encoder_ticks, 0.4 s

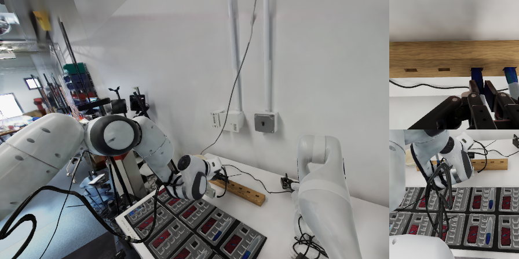R joints 19 61 -12 -97 -10 205 20, 775 157 66, 71 12 -69, -17 99 0, 14. Camera 290 -402 644, 50 80 -34, 81 -57 -16
2269,2741,1917,942,1933,4376,2271,14

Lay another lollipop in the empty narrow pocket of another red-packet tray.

2219,2610,1973,854,1871,4252,2265,0
